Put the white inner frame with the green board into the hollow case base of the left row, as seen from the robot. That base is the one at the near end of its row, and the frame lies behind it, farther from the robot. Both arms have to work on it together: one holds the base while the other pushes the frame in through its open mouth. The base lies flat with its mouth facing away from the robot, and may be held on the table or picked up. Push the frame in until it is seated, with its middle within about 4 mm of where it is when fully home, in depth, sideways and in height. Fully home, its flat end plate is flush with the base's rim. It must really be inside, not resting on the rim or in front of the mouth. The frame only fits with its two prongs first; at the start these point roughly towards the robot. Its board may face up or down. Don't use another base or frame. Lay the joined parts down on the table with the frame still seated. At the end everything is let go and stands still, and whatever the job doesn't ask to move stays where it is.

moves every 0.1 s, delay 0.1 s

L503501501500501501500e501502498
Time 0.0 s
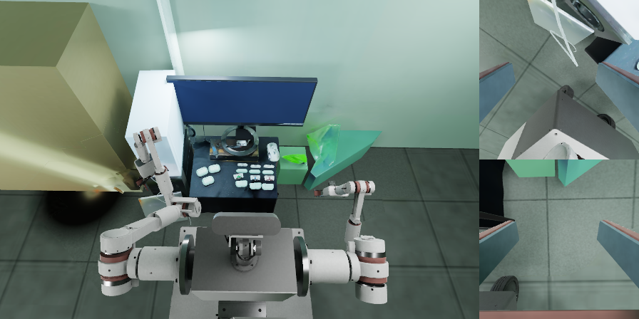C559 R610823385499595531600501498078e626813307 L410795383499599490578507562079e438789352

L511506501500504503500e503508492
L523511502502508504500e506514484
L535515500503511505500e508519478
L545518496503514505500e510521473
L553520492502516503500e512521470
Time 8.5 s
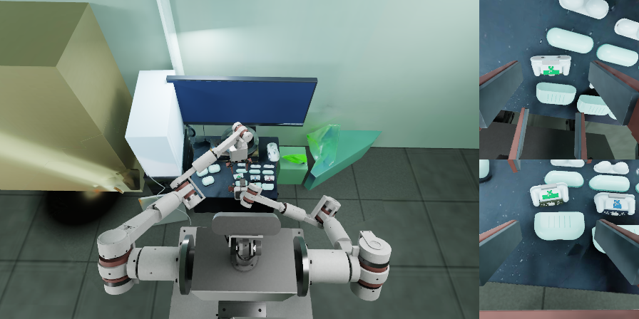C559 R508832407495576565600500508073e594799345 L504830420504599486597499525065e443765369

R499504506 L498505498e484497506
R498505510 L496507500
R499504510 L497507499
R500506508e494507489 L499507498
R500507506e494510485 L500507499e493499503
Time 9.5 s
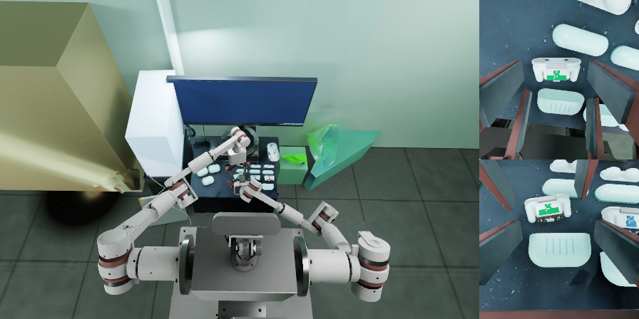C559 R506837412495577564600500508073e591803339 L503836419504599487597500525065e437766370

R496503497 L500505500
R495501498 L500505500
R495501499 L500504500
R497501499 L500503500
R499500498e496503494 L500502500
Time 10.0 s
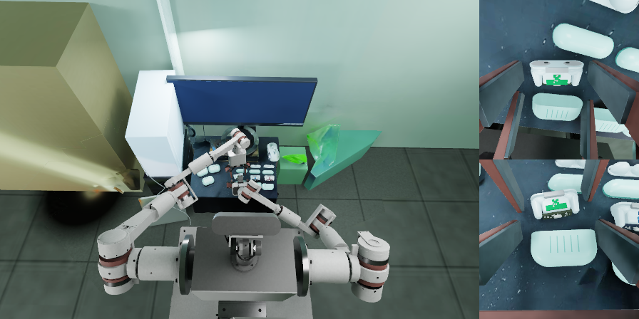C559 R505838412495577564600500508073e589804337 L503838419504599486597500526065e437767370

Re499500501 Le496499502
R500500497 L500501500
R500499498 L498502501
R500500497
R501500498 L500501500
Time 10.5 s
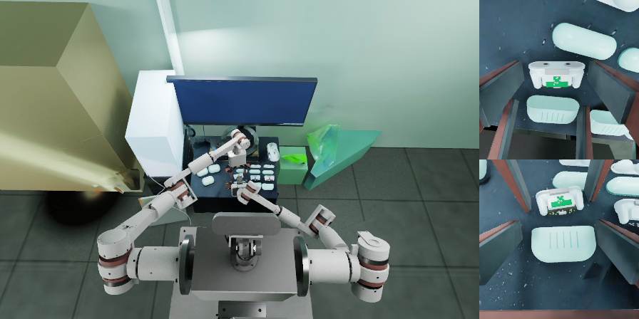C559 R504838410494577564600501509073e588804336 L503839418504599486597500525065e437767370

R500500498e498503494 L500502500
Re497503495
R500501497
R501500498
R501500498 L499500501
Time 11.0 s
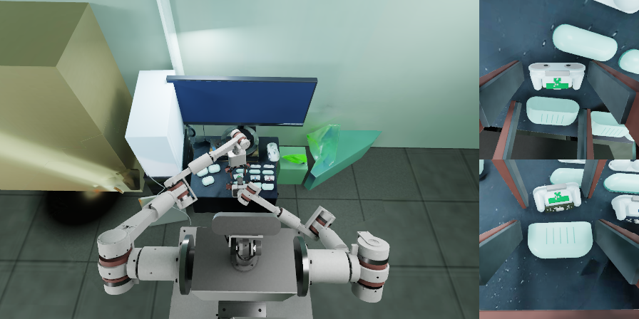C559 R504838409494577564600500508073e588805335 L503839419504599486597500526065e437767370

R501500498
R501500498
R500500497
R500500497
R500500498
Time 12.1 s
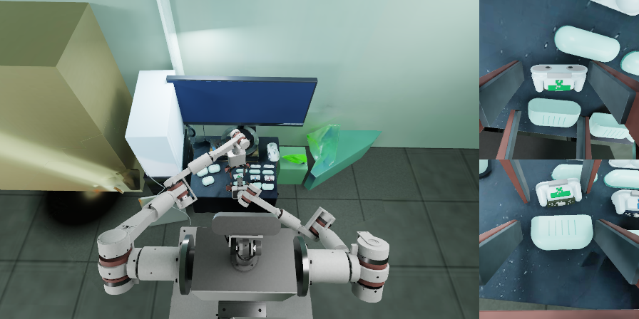C559 R504838407494577564600501509073e588806334 L503840419504599486597500525065e437767370

R500500500500500500479 L500498500500500500478
R500500500500500500485 L500499500500500500484
R500500500500500500491 L500499500500500500491
R499500501500500500491 L501499500500502500491
R499500501500500500491 L501499499500504500490
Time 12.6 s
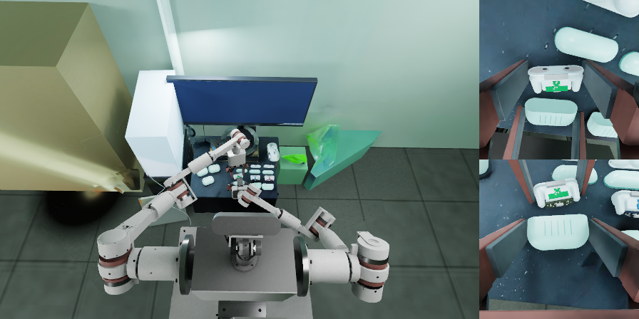C559 R504838408494577564600501509061e588806334 L502839419504599487597500524054e437766370

R500500501 L501499498500505500490
R500500501 L502499498500505500490
R500500501 L502500499500504500490
R500500501 L502499499500504500490
R500500502 L502499499500504500490
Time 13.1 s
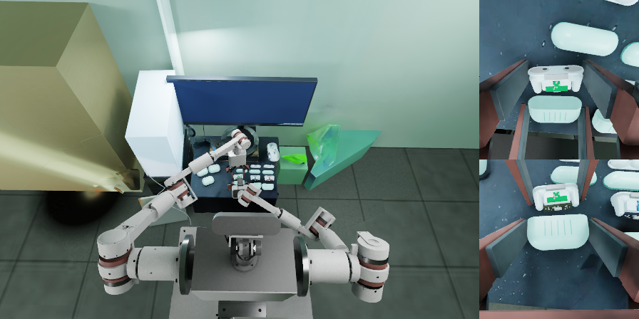C559 R504838408494577564600501508061e588806334 L503839418502599486599500516054e437766371

L502499498500505500490
R499500501 L501499498500505500490
L501499499500504500490
hold
hold
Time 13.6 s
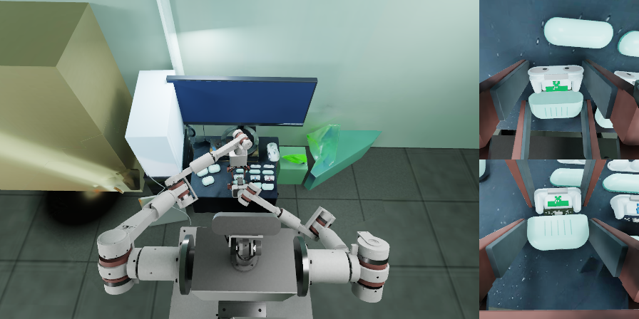C559 R504838409494577564600501508061e588805334 L504839418502599486600500509054e438765371

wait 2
L500500498500499500490
L499501497
L499501497
L500500497
L500500497
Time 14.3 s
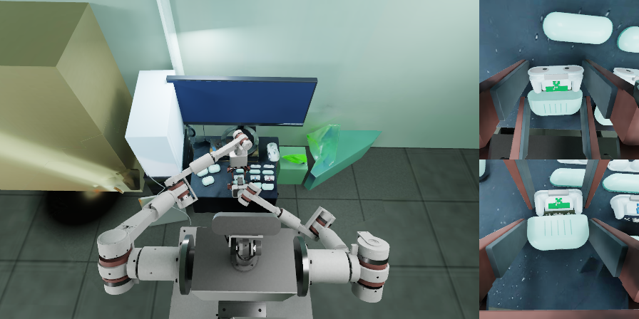C559 R504838409494577564600501508061e588805334 L504838417502599486600500509054e438766370

L500501497
L500501498
L500500498
L500500498e500506496
L500500497e500507496
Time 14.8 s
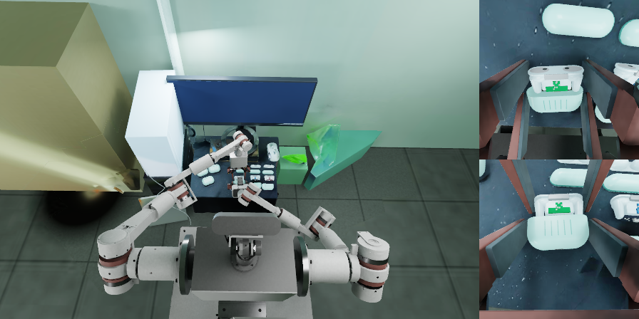C559 R504838409494577564600501508061e588805334 L503839415501599486600500510054e437767370

L501501497
L501500498
L500500498
L500500497
L501500497
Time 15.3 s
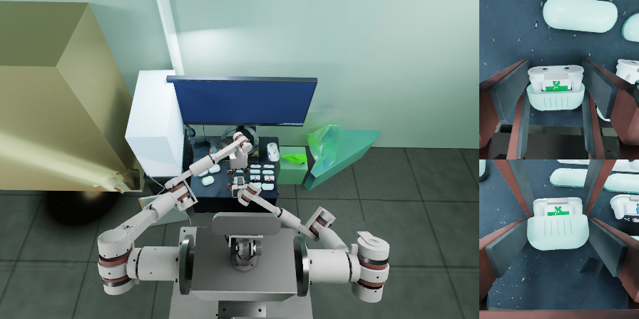C559 R504838409494577564600501508061e588805334 L504839414502599486600500509054e437768369

L501500498
L500500498
hold
hold
hold
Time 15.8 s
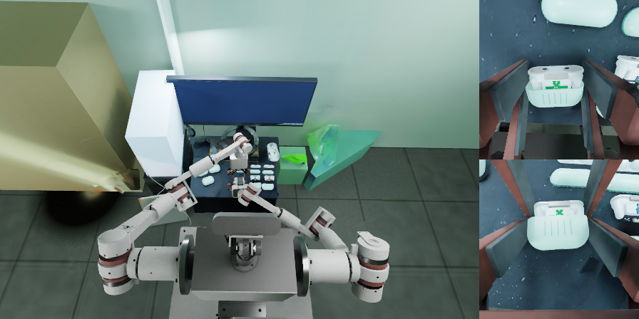C559 R504838409494577564600501508061e588805334 L505838413502599486600500510054e437769369

hold
L500500501500499500514
L499500501500499500509
L499500502500500500507
L500499504
L500499504
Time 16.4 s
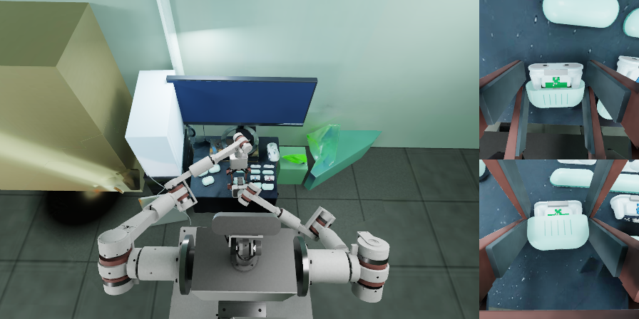C559 R504838409494577564600500508061e588805334 L504839414501599486600500510063e437769369

L499499504
L499499504
L500498503
L500499502
L500499502
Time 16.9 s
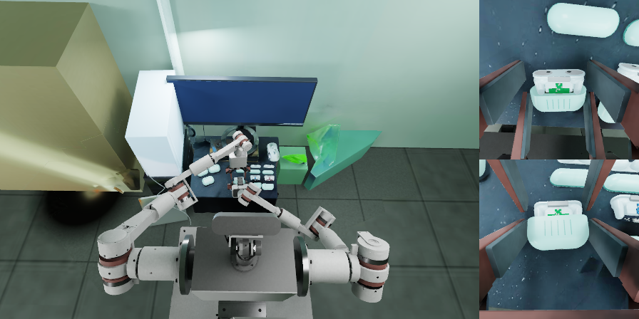C559 R504838409494577564600500508061e588805334 L503838416501599486600500510063e438767370

L500499503
L500499503
L499499502
L499499502
L500499503
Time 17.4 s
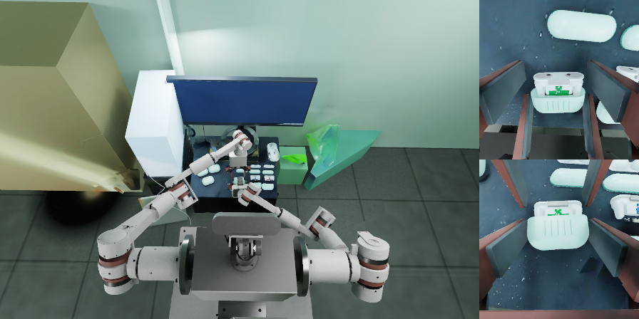C559 R504838409494577564600500508061e588805334 L503838417501599486600500510063e438766370

L500499503
L500499502
L500499502
hold
hold
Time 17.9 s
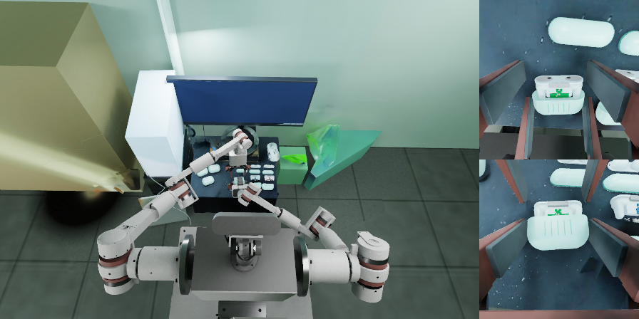C559 R504838409494577564600500508061e588805334 L503838418501599486599500510063e438766370

hold
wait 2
L500500500500500500470
L500500499500500500470
L500500497500500500479
L501500496
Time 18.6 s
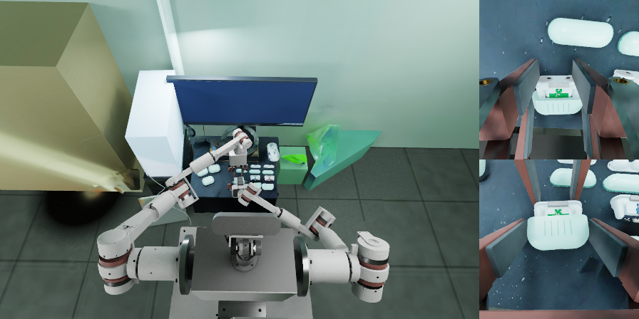C559 R504838409494577564600500508061e588805334 L504837418502599487600500510032e438766370

L501501495
L500501495
L500500496
L500500497
L500501497
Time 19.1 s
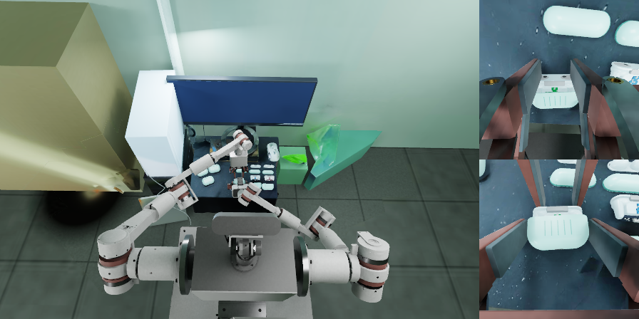C559 R504838409494577564600501508061e588805334 L504837415502599486600499510032e438767370

L500501497
L500500497
L500500498
L500500498
L500500497
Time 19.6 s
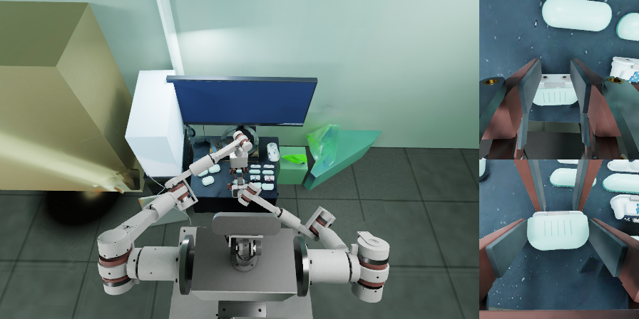C559 R504838409494577564600501508061e588805334 L505837414502599486600499510032e437768369

L500500497
L500501497
L500501498
L500500498
L500500498
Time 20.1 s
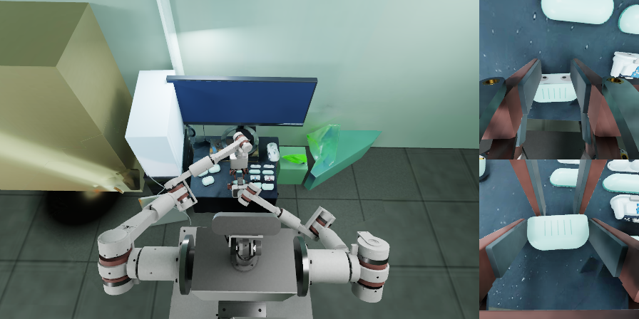C559 R504838409494577564600501508061e588805334 L505837413502599486599499510032e437769369

L500500498
hold
hold
hold
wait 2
R500500500500500500515 L499500504
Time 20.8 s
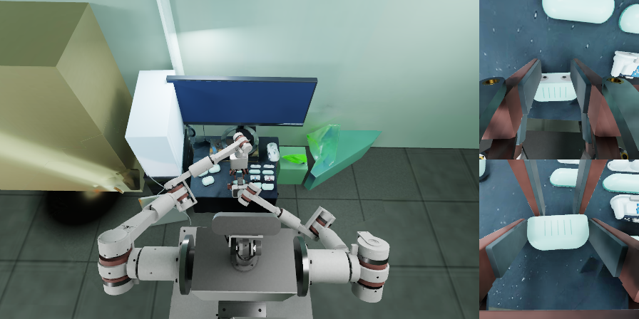C559 R504838409494577564600501508061e588805334 L505837413502599487599500510032e437769369

R500500500500500500515 L499500508
R500500500500500500512 L499494508
L499490505
L500493503
R501494499 L501494501
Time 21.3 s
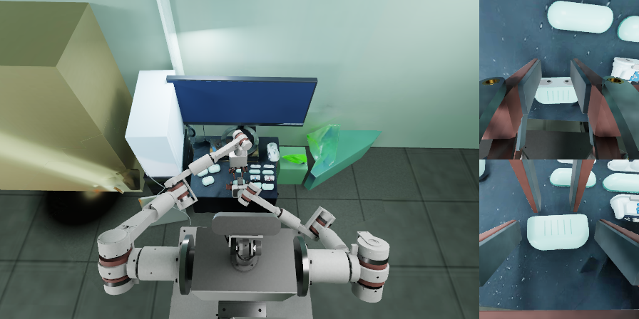C559 R504838409494577564600501508075e588805335 L504835415501599486600500510032e437767370

R501488498 L500491500
R500486498 L500490501
R500486498 L500490501
R500486498 L501490500
R499485498 L501489501
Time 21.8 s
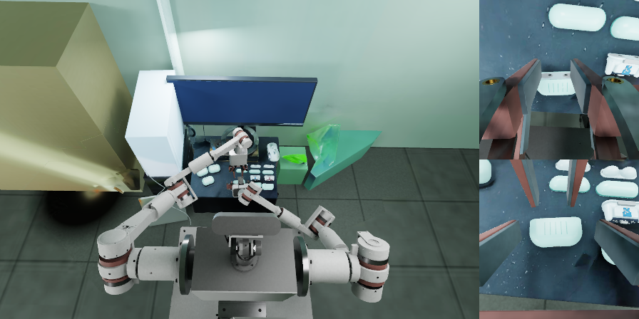C559 R505832407495577564600500508075e587804336 L503831415501599486600500510032e437765371

R499485498 L500489501
R499491498 L500493501
R500497499 L500498501
hold
hold
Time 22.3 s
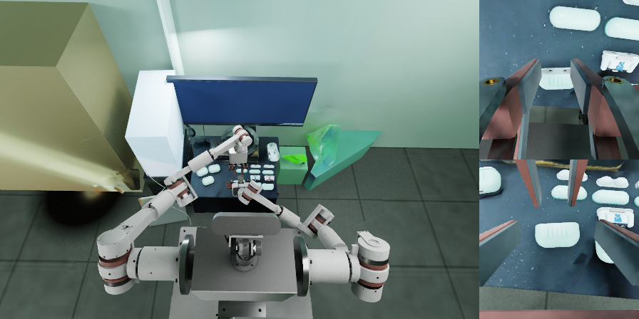C559 R505828407495577564600500508075e586803337 L503828415501599486600500510032e437764371

hold
hold
hold
hold
hold
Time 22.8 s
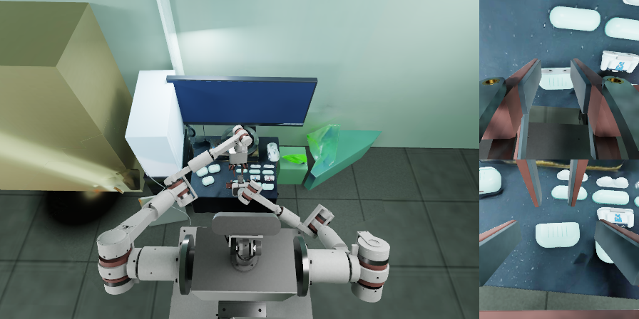C559 R505828407495577564600500508075e586803337 L503828415501599486600500510032e437764371

hold
hold
hold
hold
hold
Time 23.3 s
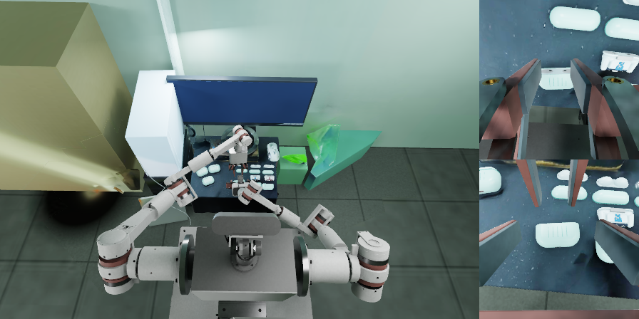C559 R505828407495577564600500508075e586803337 L503828415501599486600500510032e437764371

hold
hold
hold
hold
hold
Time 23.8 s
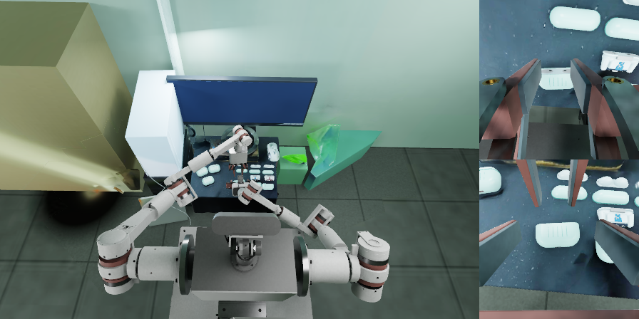C559 R505828407495577564600500508075e586803337 L503828415501599486600500510032e437764371

done
